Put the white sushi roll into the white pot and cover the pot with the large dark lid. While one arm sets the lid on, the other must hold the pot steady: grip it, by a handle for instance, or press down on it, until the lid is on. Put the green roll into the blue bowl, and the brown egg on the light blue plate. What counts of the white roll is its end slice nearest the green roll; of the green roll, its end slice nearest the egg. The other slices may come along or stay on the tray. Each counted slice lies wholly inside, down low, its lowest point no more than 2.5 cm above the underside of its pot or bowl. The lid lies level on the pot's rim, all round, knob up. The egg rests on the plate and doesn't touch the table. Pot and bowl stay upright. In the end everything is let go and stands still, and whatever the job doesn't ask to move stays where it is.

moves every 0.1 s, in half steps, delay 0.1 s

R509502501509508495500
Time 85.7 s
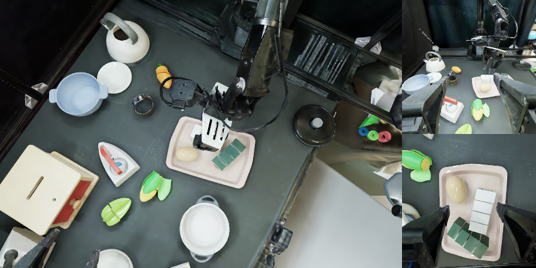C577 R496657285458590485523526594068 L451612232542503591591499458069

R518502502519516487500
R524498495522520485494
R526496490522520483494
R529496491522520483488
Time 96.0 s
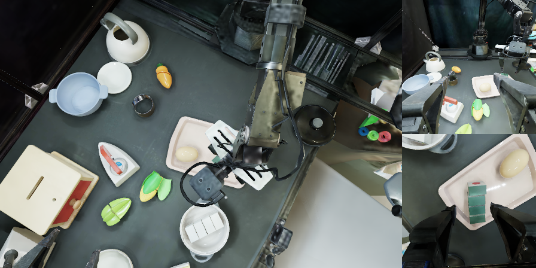C577 R514655268487599493434497575051 L451612232542503591591499458069

R506510517497496497500
R503506514497496497500
R501502508495496498500
R500500506493498498500
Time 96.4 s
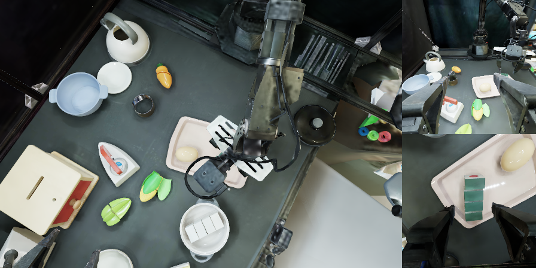C577 R515659272489599494431497572053 L451612232542503591591499458069

R498498505
R500496504495500498500
R498496505
R497496503496500500500
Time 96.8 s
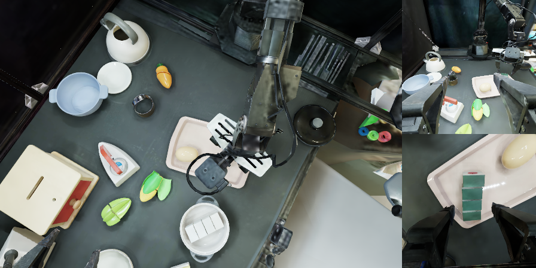C577 R516661273490599494430498571053 L451612232542503591591499458069

R496492500
R498488494
R498488494
R496486495
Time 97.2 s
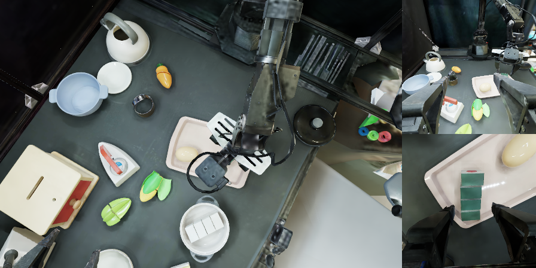C577 R516662274491599494429498571053 L451612232542503591591499458069

R498486494
R498486494
R498486494
R498486494
R498486494
R498488494
R497494497
R497496497
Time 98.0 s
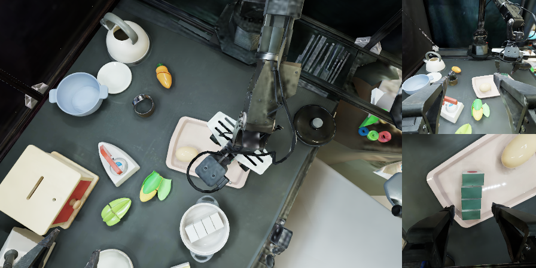C577 R516660274490599492429499571053 L451612232542503591591499458069

R497498499
R499496498
R497498499
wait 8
R506516498
R508534499
R511552500502502499500
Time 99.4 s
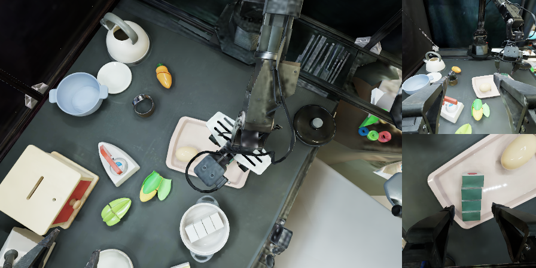C577 R516661273490599490430500571053 L451612232542503591591499458069

R510562503
R510558503
R510550505
R510536503
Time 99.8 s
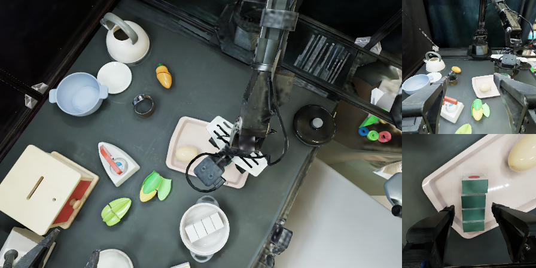C577 R516669273490599491431500573053 L451612232542503591591499458069

R510530503
R510520503502500499494
R508516505502498499494
R508512505504498499488
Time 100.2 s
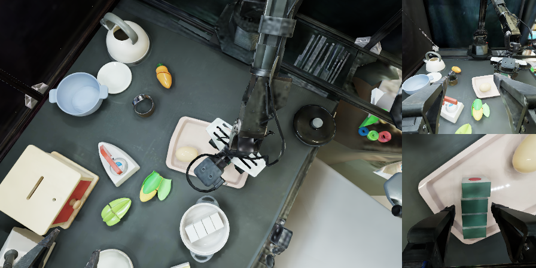C577 R516672273490599490431500573050 L451612232542503591591499458069

R508510505504498500488
R508510504504498500488
R510510503504498499488
R510510503504498499488
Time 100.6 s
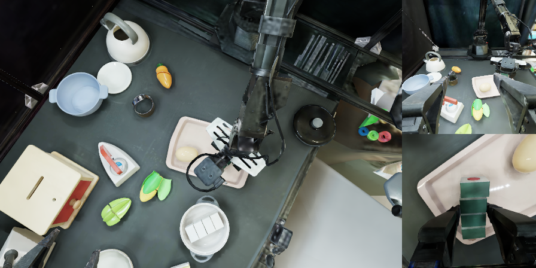C577 R516672273490599490431500573036 L451612232542503591591499458069

R510510503504498499488
R508510504504498499494
R508510504504498499494
R510470503504498499494
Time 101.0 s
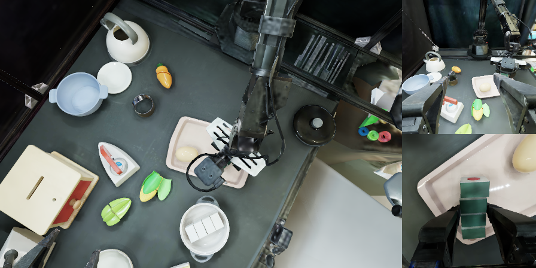C577 R516672273490599490431500573035 L451612232542503591591499458069

R510430503504498500504
R496390501502500499500
R487372500499502498500
R464402511499504498500
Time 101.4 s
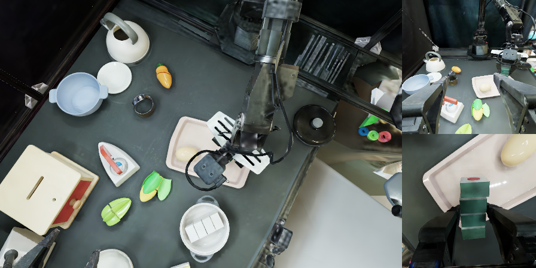C577 R516660275491599493431499573036 L451612232542503591591499458069

R439436521499506498500
R426458525501506497500
R448472515
R448480515499504498500
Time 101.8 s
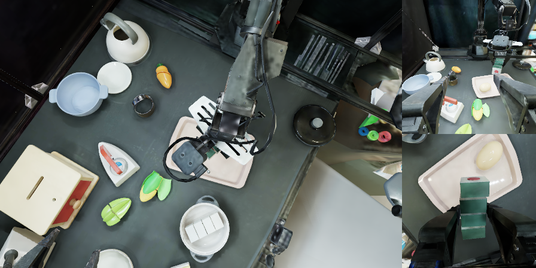C577 R504649279493600495434499575036 L451612232542503591591499458069

R442484517
R426482524499504498500
R441486518
R442488517499504498500
